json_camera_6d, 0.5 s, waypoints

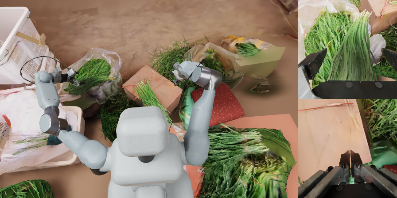R 224 -115 1396, -9 33 94, 84 -48 25, 3. L -525 -166 1295, 51 -12 85, 58 78 -24, 101. Camera 1505, -2 -49 -87
{"right": {"position": [0.224, -0.115, 1.396], "rotation": [-0.539, -0.809, 0.232, 0.837, -0.485, 0.254], "gripper": 0.003}, "left": {"position": [-0.525, -0.166, 1.295], "rotation": [0.635, -0.616, -0.466, 0.582, 0.778, -0.235], "gripper": 0.101}}

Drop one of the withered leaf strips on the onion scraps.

{"right": {"position": [0.045, -0.088, 1.344], "rotation": [-0.624, -0.775, 0.095, 0.757, -0.570, 0.321], "gripper": 0.000}, "left": {"position": [-0.524, -0.166, 1.295], "rotation": [0.635, -0.616, -0.466, 0.583, 0.778, -0.234], "gripper": 0.101}}
